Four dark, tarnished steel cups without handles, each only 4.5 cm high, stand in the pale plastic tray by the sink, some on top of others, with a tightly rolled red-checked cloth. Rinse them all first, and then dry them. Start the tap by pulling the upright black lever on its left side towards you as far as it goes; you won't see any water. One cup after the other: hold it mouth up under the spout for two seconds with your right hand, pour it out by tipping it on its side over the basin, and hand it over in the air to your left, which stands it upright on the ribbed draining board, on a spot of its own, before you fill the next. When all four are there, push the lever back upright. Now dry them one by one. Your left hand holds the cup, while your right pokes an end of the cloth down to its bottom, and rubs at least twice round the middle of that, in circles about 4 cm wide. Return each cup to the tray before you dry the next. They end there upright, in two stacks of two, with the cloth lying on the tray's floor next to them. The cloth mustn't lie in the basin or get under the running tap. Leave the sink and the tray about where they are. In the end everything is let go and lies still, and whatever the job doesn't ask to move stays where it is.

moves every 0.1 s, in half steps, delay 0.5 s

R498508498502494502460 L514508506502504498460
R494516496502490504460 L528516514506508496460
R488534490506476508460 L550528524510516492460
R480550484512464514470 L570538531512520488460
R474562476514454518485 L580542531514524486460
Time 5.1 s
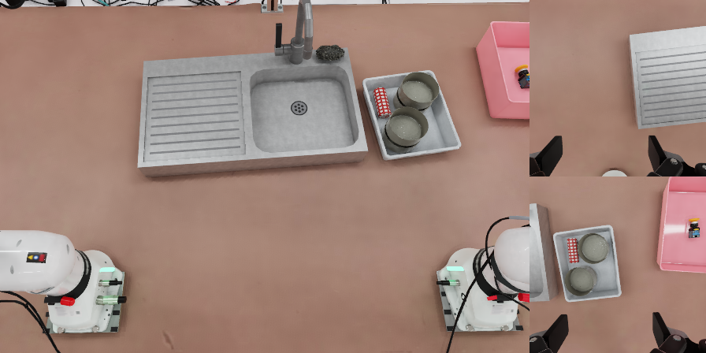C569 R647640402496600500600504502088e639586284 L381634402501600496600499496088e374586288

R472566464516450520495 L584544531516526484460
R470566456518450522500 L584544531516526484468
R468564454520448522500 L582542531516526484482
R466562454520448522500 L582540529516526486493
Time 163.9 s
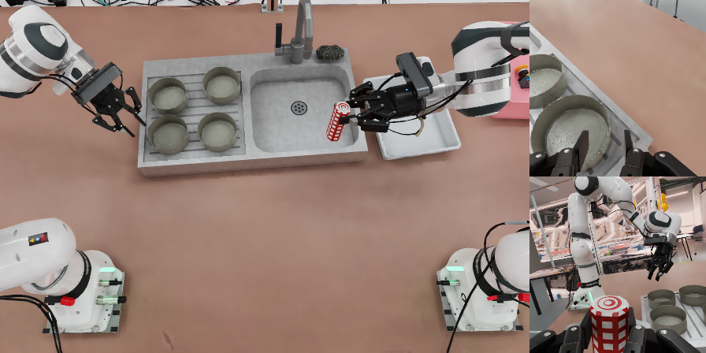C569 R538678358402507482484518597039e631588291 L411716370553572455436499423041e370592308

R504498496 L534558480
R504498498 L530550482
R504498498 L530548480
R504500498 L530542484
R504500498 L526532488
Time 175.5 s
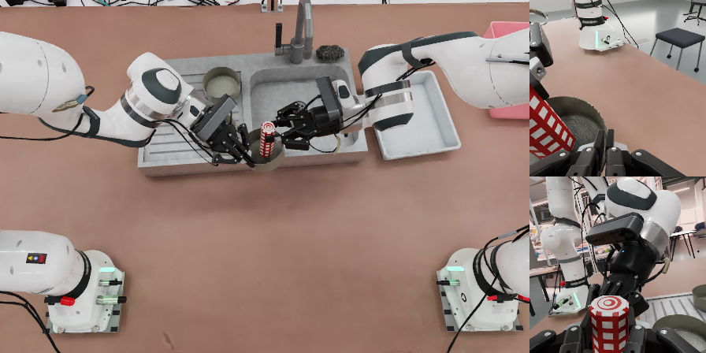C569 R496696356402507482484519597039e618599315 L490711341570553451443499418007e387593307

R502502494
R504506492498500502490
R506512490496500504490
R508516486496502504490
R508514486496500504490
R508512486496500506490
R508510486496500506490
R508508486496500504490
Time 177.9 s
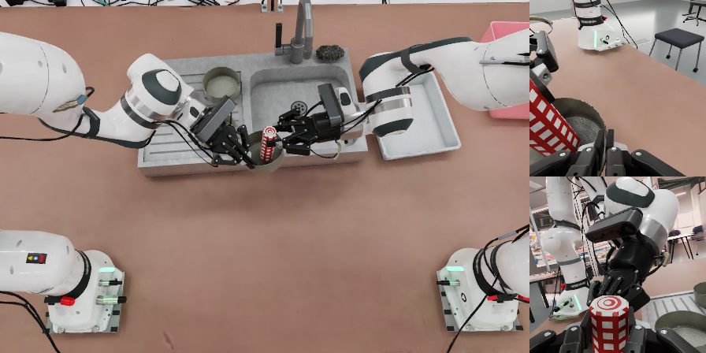C569 R497698354402504483484521596039e617601317 L490711340569553451443499418007e387593307

R504504498 L500498504
R504504498 L500498504
R522498490 L500498504
R540494484 L500498504
R542496502 L500498504
R540502524 L500498504
R520508538502498494490 L500498504
R502514548504498494490
R478518544502496492490
R456522540502496494490 L500498496
R442522523500496494490 L500500492
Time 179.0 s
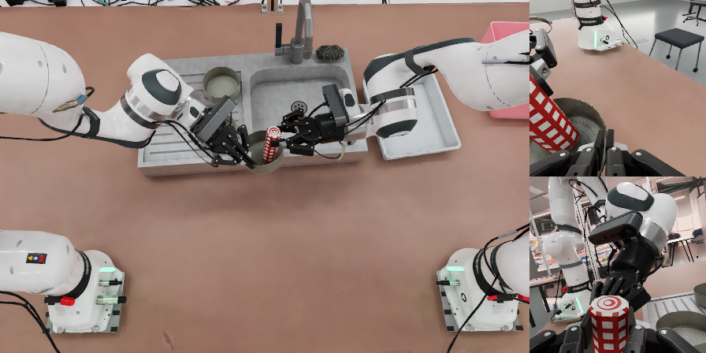C569 R500698355401501484485522596039e618601318 L490711340569553451443499418007e387593307

R434520503500496494490 L502500492
R440514477500496494490 L502500492
R448508456500498494490 L502498492
R470502448500498494490 L502498494
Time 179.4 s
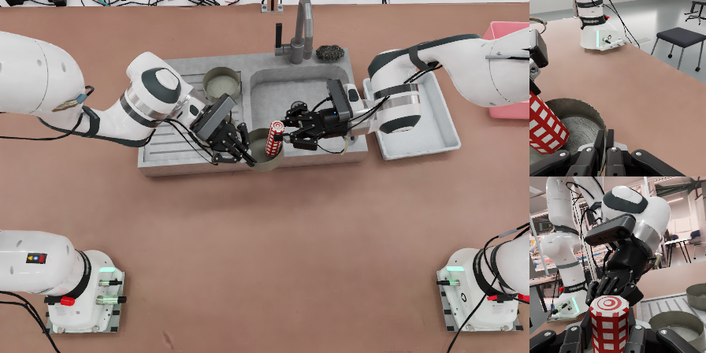C569 R501698359401502485485521597039e619602319 L490711342570553452444499417007e387593307

R491496442 L504498494
R520494452502500494490 L504498496
R542490458502500494490 L504496498
R556490476502500494490 L504496502
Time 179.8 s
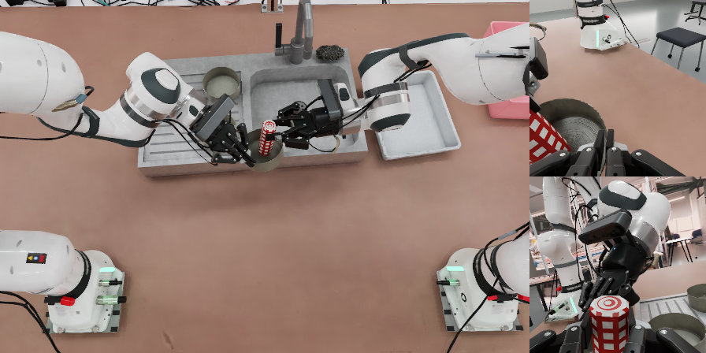C569 R495699358401502484484521596039e617604321 L489711341570553452444499417007e387593308

R564490495502500492490e518466454 L502496504
R556496522502500492490e512480472 L502496506
R544502540502498492490 L500498504
R520508548502496492490
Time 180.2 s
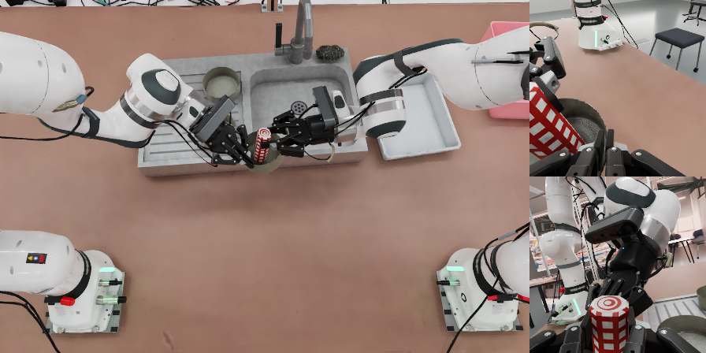C569 R494699353401501483484521596039e617602320 L490711340569553451443499418007e387593307

R496514554502496492490
R468514546500496492490
R446518540500496494490 L500500496
R432518517500494494490 L500500494
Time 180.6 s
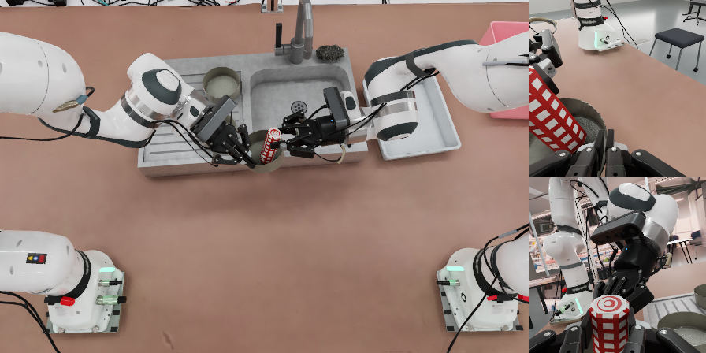C569 R502698355401501485485521597039e619601318 L490711341570553451443499418007e387593307

R426516499500494496490 L500500494
R436508475500496496490 L500500494
R448504458498496494490 L500500494
R472496450 L500500496
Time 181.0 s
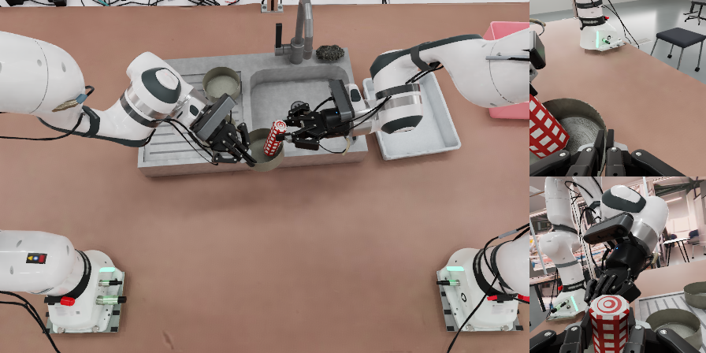C569 R502699360401502486486521597039e618601319 L490711341570553452443500418007e387593307

R492492446
R520488454
R542486460502500494490
R554484478504500494490 L502498504
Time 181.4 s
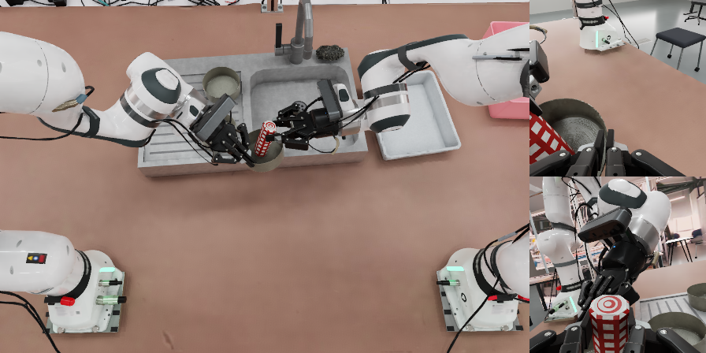C569 R495700357401502483484521596039e616603321 L490711341570553452443499418007e387593307

R562486497504500494490 L500498506
R554492524504500494490 L500498506
R544496542 L500500504
R520502552502498496490
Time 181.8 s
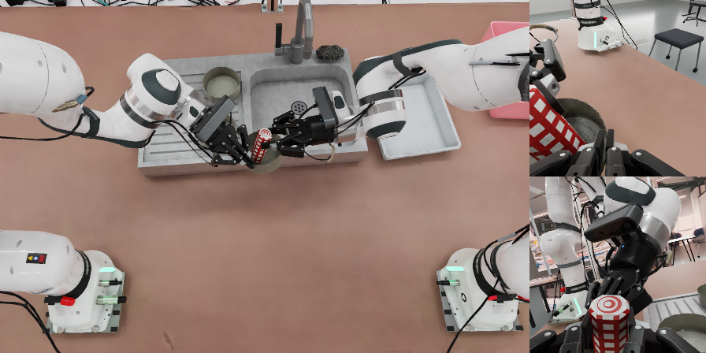C569 R494699352401501483484522596038e616602319 L490711340569553451443499418007e387593307

R499506558
R468506550
R446510542 L498502498
R432510521500494496490 L496504496
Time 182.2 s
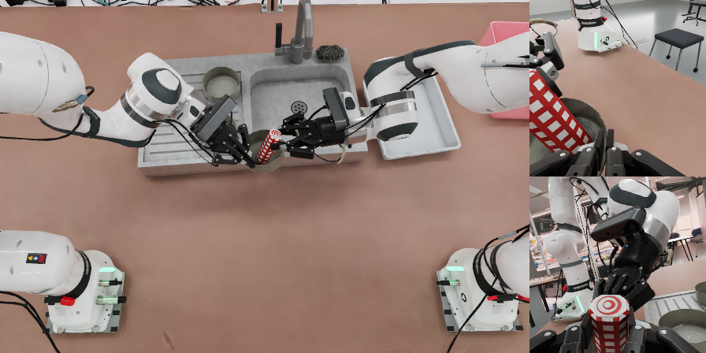C569 R501699354401502484485522596039e618600317 L490711341570553451443499418007e387593307

R426506501500494496490 L496504496
R434500475500494496490 L498504496
R446494458 L498502498
R470488452
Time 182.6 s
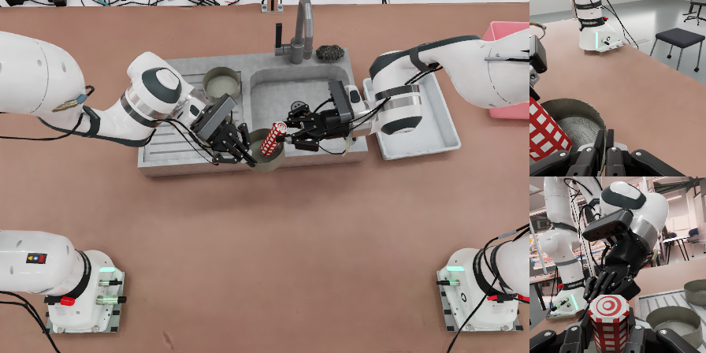C569 R502700359401503486487521597039e618602319 L490710341570553451443500418007e387593307

R492484448e492474456
R520482458e504466448
R542478464
R554476480 L500500504
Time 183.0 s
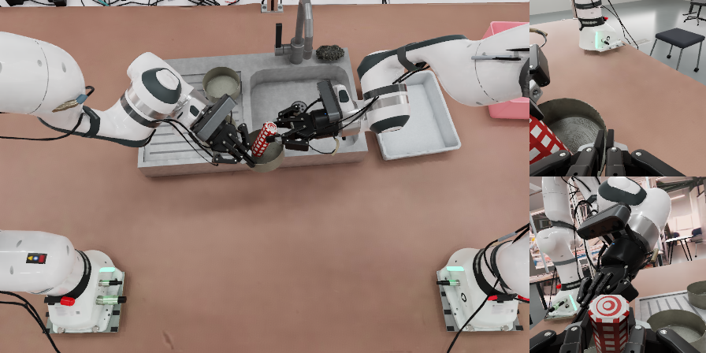C569 R495701357401503483484521596039e616604321 L490711341570553451443499418007e387593307

R558476495 L498500506
R548480520 L498500506
R536484540 L498500504
R512490550
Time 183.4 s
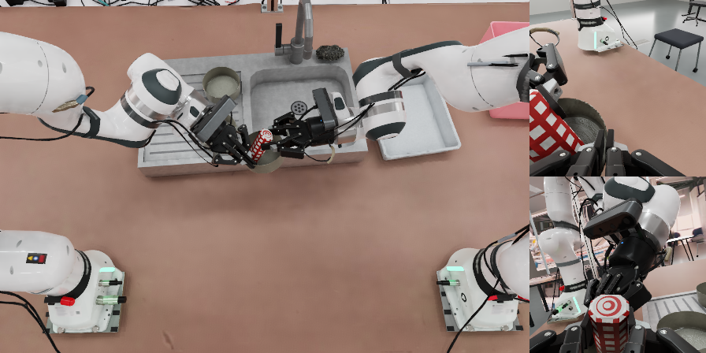C569 R495701353401502484485522596039e615603319 L490711340569553451443499418007e387593307

R493494558
R478482542
R468472524 L500502496
R462442508 L500502496
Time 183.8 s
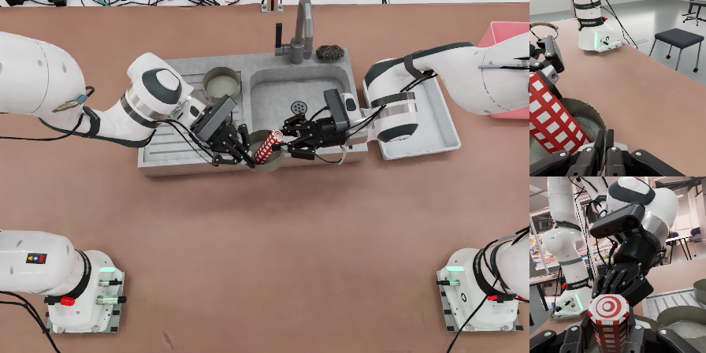C569 R502700354401503485486521597038e617601317 L490711341570553451443499418007e387593307

R460414496 L500504496
R470386504 L500504496
R486364514 L500504496
R498374518502498494490 L500504496
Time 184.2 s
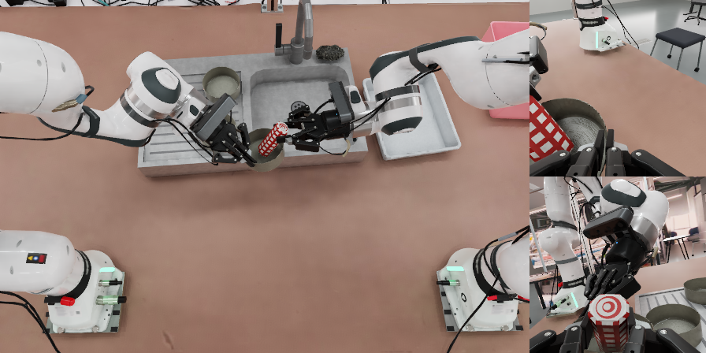C569 R503700359401503485486521597039e618601317 L490710341570553452443500418007e387593307

R504394516502498494490 L500504496
R504428508502498494490 L500504496
R504456504 L500504496
R504474500 L500504496
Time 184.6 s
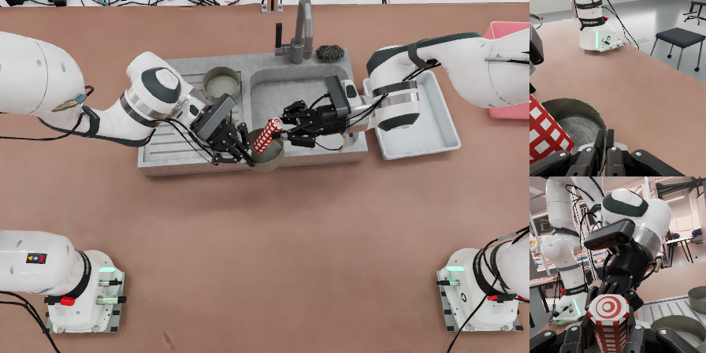C569 R500691359401501484484522596039e618599314 L490710341570553452443500418007e387593307

R504478500 L500504496
R502478502 L500504496
R502474502 L500504496
R500474502 L500502496
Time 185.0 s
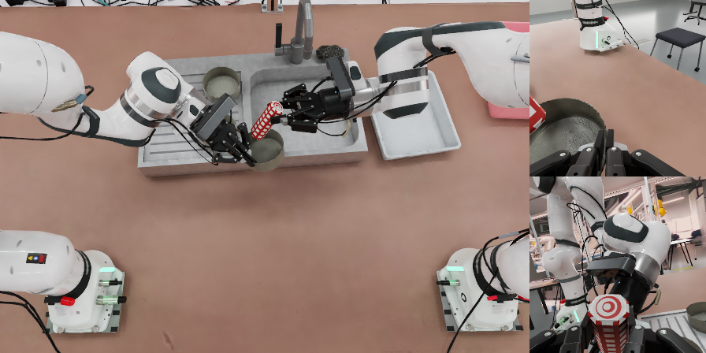C569 R499680361401502484485521597039e620595307 L490710341570553452443500418007e387593307

R500474502
R500474502
R500474502
R500474502
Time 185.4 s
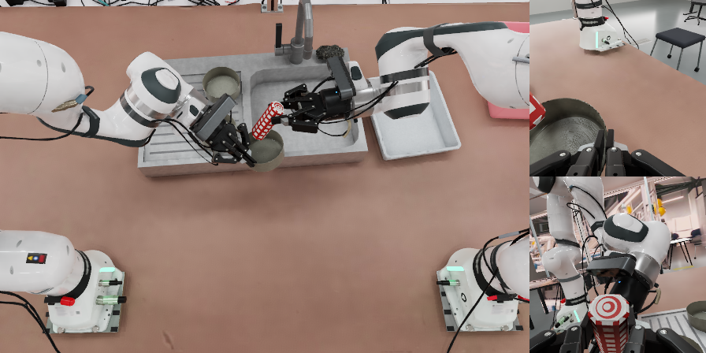C569 R500681361401503484485522596039e620594307 L490711341570553452443499418007e387593307

R500474504
R498476504
R498484504
R498492504
R498498502
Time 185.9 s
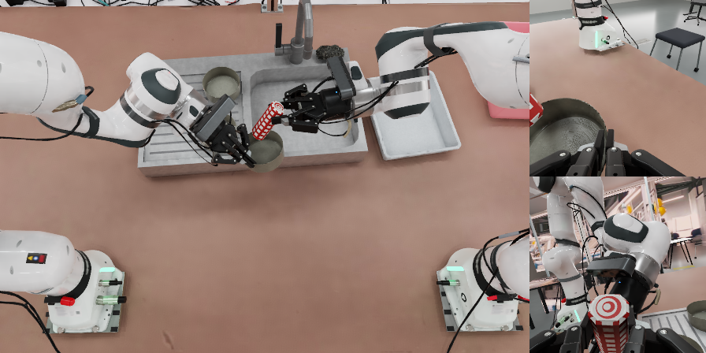C569 R500681361401503484485522596039e620594306 L490711341569553451443499418007e387593307

hold
hold
R496504502502498494490
R494506500502498488490
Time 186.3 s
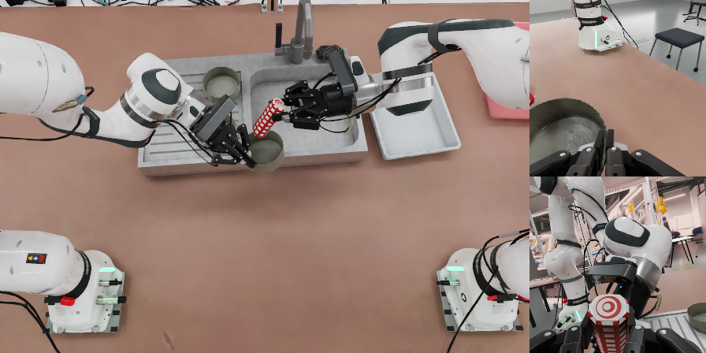C569 R500678361401504483484521596039e621593305 L490711341569553451443499418007e387593307

R492512500504494474490
R488514496508492462490
R482514494510490454490
R476512490510490450490
R474516486510490450490
R474520486510490450490
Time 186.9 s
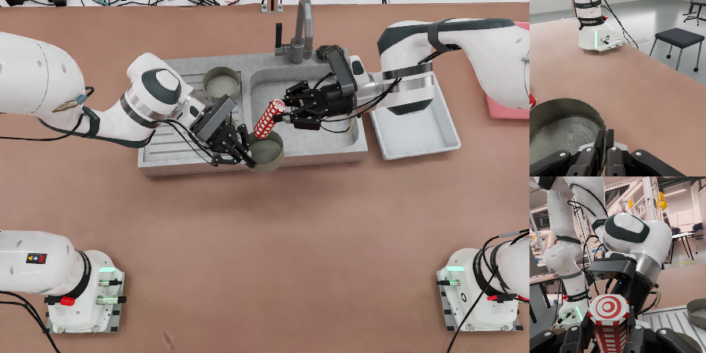C569 R501680361402509482484522596039e621593303 L490711341569553451443499418007e387593307

R476536486508492464490
R478546486504494476490
R482544488502496488490
R486550490498496494490
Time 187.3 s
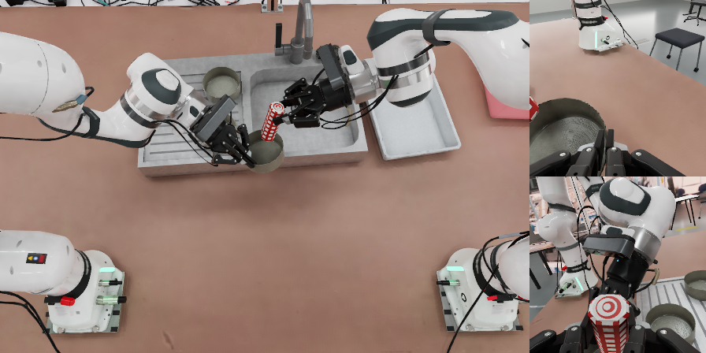C569 R501684361409536478485522596039e621592300 L490711341569553451443499418007e387593307

R484552490
R484550488
R484548488
R482544486
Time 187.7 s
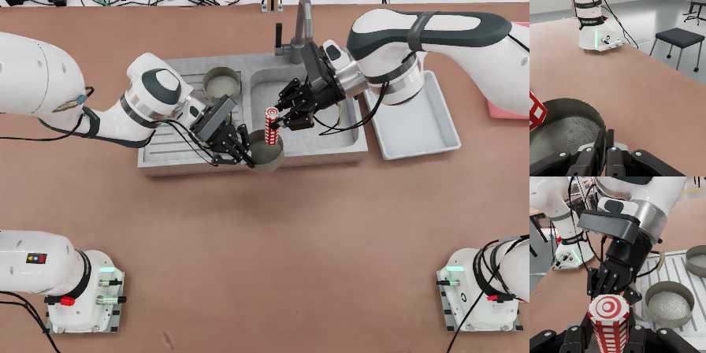C569 R499687359417551477486520597038e619591298 L490711341569553451443499418007e387593307

R482540486
R482534488
R482534488
R482534488
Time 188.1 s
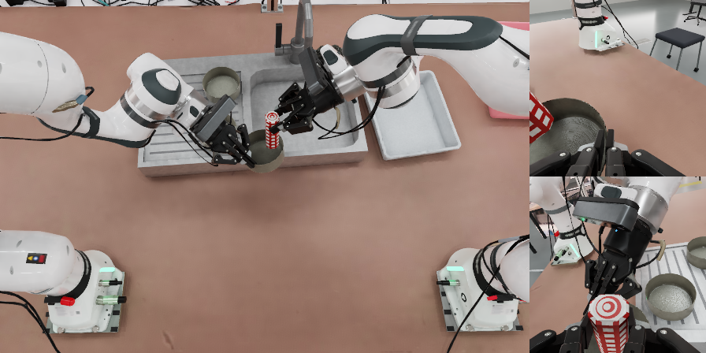C569 R500691358418553477487522597038e618592299 L490711341569553451443499418007e387593307

R480536488
R480532488
R480526490
R480520492
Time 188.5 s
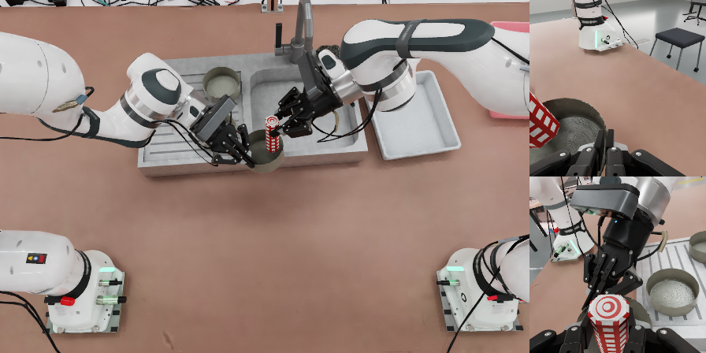C569 R500694358419553476486522597038e618593301 L490711341569553451443499418007e387593307

R480516492
R480514492
R482514494
R486512496
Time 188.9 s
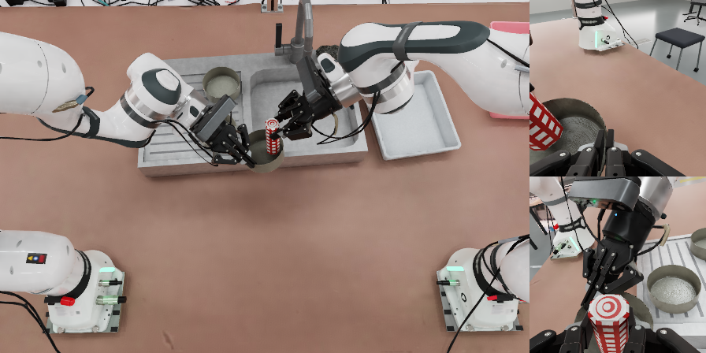C569 R500697357419554476486522596038e617593302 L490711341569553451443499418007e387593307

R490506502
R492498506
R494492508
R494492506
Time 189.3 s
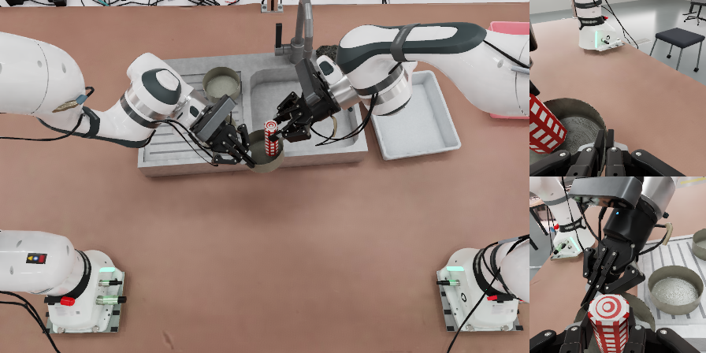C569 R499698356419553475485522596038e617593302 L490711341569553451443499418007e387593307

R494492506
R494492506
R494492506
R494492506
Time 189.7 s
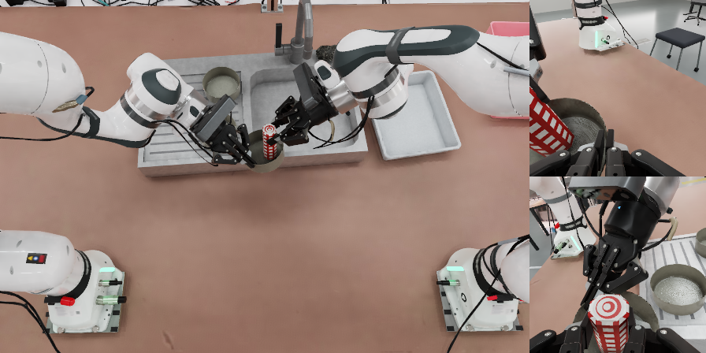C569 R498700356418552475485522596038e616594303 L490711341569553452443499418007e387593307

R496494506
R496496504
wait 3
R498512508498504508490
R496522514494506518490
R510522522496504516490
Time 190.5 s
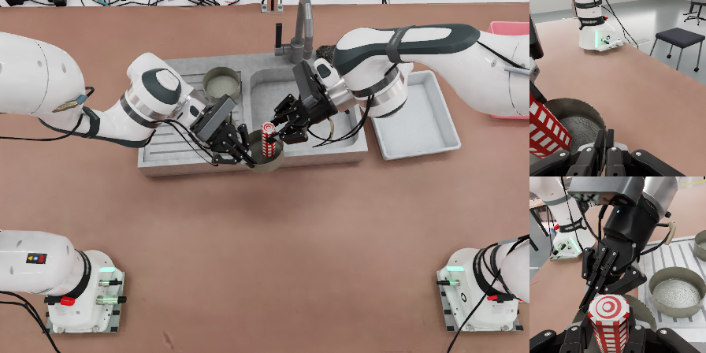C569 R497699356418552475485521596038e616594304 L490711341569553452443499418007e387593307

R526520526496500510490
R538506512496500506490
R544498496
R538496472
R532492452
R521492440
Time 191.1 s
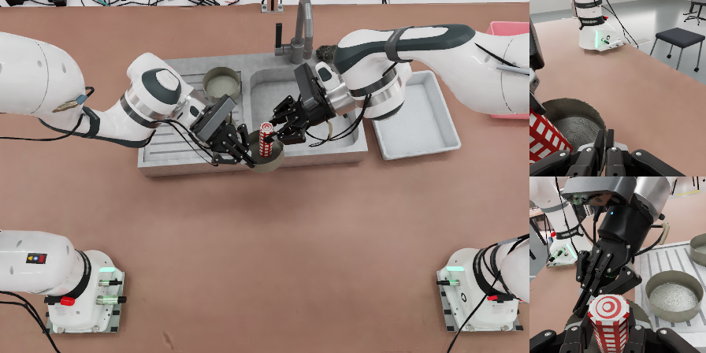C569 R496701358414546477486522597038e615595306 L490711341569553452444499417007e387593307

R513492432
R499494438
R490498450
R486504472
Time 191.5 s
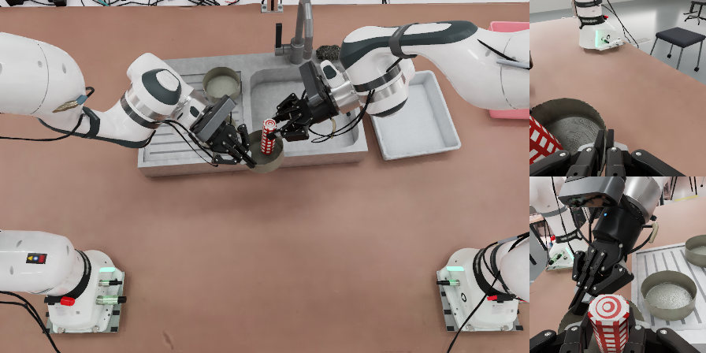C569 R498701360413544478487522597038e616596307 L490711341569553452443499418007e387593307

R482508490
R484512510
R484514526
R494518538
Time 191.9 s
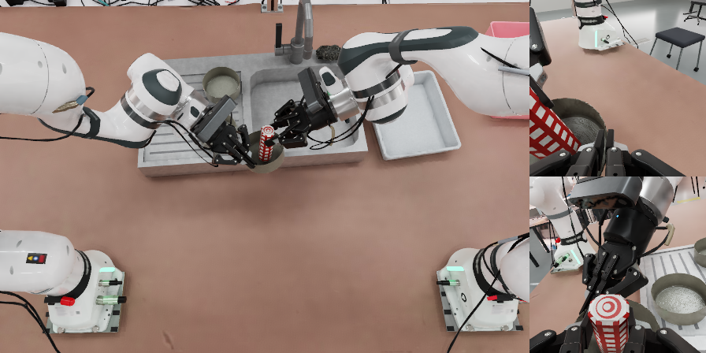C569 R495700354413543477486523596038e616595305 L490711340569553452443499418007e387593307

R504518546
R524516544 L498502498
R538514538500496496490 L498502496
R552508520498496496490 L498502496
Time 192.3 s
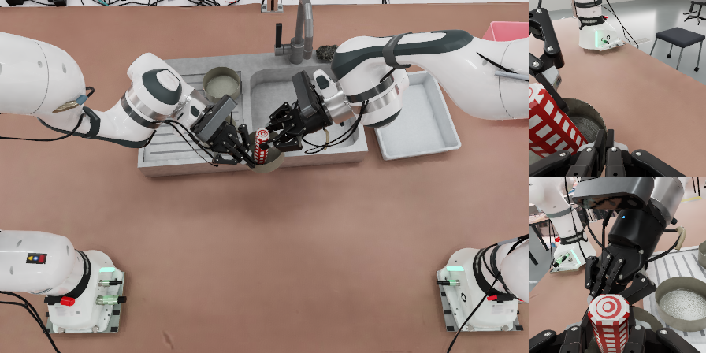C569 R493700353413544478486521597038e614596306 L490711341569553452443499418007e387593307

R560504505498494496490 L498502496
R560500483498494496490 L498502498
R562496465498494494490 L498504498
R554494448500494494490 L498504498
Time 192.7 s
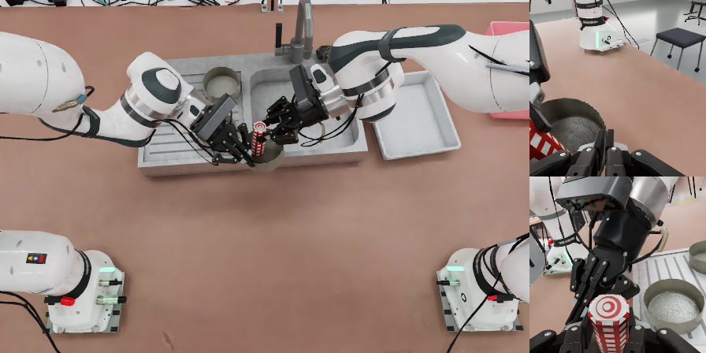C569 R493701360412543479487521597038e614597309 L490711341570553452443499418007e387593307

R551492434500494494490 L498504500
R537492428500494494490 L498504502
R523494426500496494490 L498504502
R505498436500496494490 L498504502
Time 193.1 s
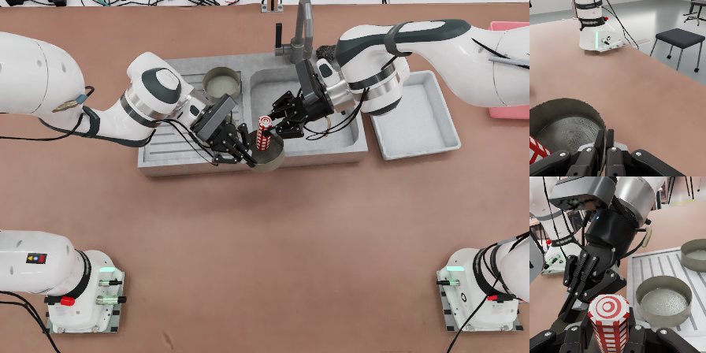C569 R496701362412543479487522597038e615597309 L490710341570553451443499418007e387593307

R494502450 L498504502
R486508472 L498504502
R482512488 L498502504
R484514510 L500502504
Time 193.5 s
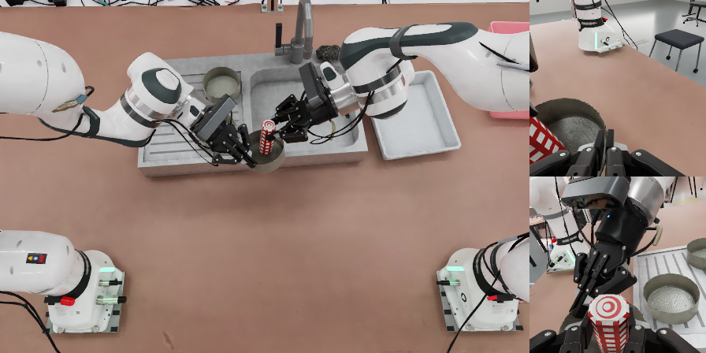C569 R497700356413543477486522596038e616595306 L490710340570553451443499418007e387593307

R484516526
R494518538
R504518546
R522514544
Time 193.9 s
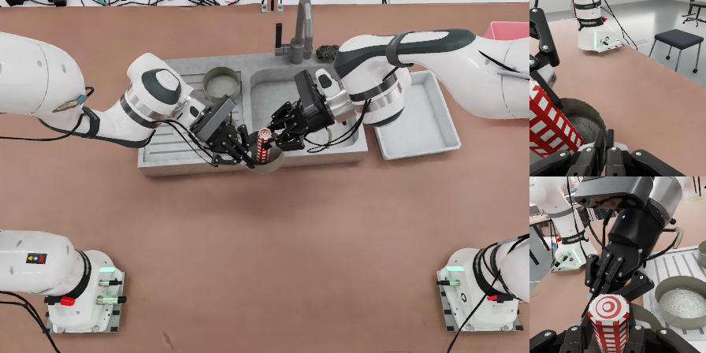C569 R494700353413544477485521597038e615595305 L490711340569553451443498418007e387593307

R538510538
R550506520
R558500505496496496490
R558496483496496496490
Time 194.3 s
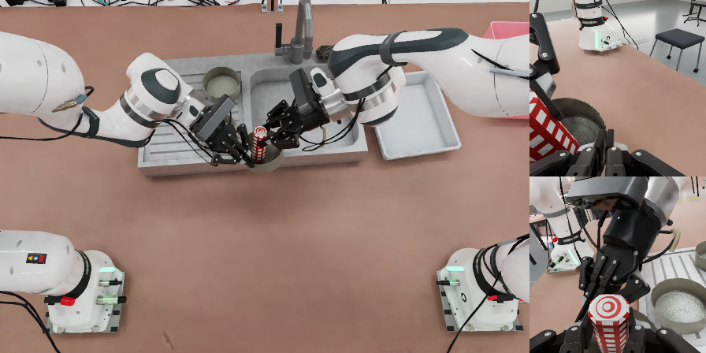C569 R491701356413544478486521597038e614596307 L490711341570553451443499418007e387593307

R560492463496494496490
R554490448498494496490
R549488434500494494490
R535490430500496494490
